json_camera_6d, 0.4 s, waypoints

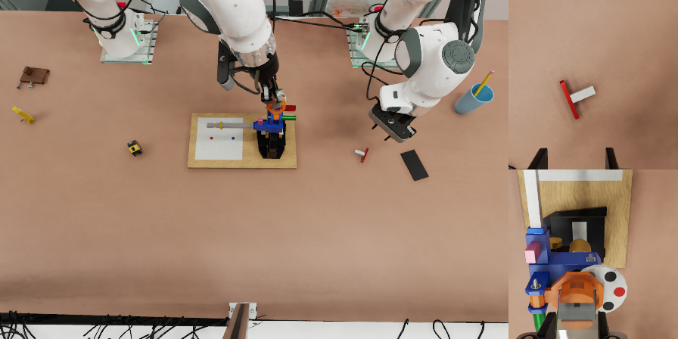R 54 -206 742, 27 26 93, 1 -96 27, 37. L 414 -122 890, -2 32 95, -65 -72 23, 50. Camera 936, 0 -32 -95
{"right": {"position": [0.054, -0.206, 0.742], "rotation": [-0.962, 0.062, 0.267, 0.012, -0.964, 0.267], "gripper": 0.037}, "left": {"position": [0.414, -0.122, 0.890], "rotation": [-0.760, 0.612, -0.219, -0.650, -0.724, 0.232], "gripper": 0.050}}

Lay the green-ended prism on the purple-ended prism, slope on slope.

{"right": {"position": [0.054, -0.202, 0.744], "rotation": [-0.954, 0.071, 0.290, 0.011, -0.962, 0.271], "gripper": 0.000}, "left": {"position": [0.414, -0.122, 0.890], "rotation": [-0.760, 0.612, -0.219, -0.650, -0.724, 0.232], "gripper": 0.050}}
